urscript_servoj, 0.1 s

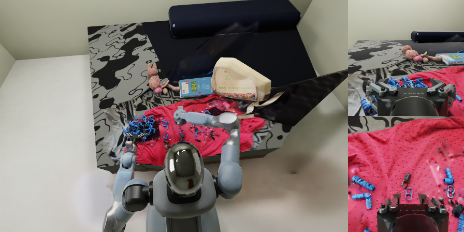R joints 26 71 -81 74 149 -16 58, 617 -62 36, 34 -4 -94, -10 -100 1, 45. L joints 74 -61 -31 -114 -30 21 -2, 545 271 157, 95 -15 -26, -16 -99 1, 103. Camera -170 37 1365, 55 -3 -84, -9 -100 -2
servoj([0.4460, 1.2411, -1.4108, 1.2871, 2.6070, -0.2741, 1.0059]) # right
rq_move(143) # right
servoj([1.2983, -1.0621, -0.5445, -1.9952, -0.5253, 0.3647, -0.0403]) # left
rq_move(0) # left

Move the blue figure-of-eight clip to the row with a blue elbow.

servoj([0.4076, 1.2463, -1.3777, 1.2546, 2.5806, -0.2886, 1.0079]) # right
